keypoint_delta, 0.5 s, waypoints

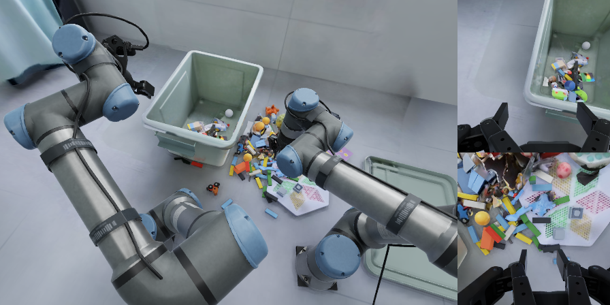R 221 772 497, 0 100 0, 76 0 -64, 41. L -281 547 589, 5 87 49, 99 1 -11, 88. Camera 980, 2 83 56, 100 -3 0

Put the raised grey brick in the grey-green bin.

R538600447489501508513500488
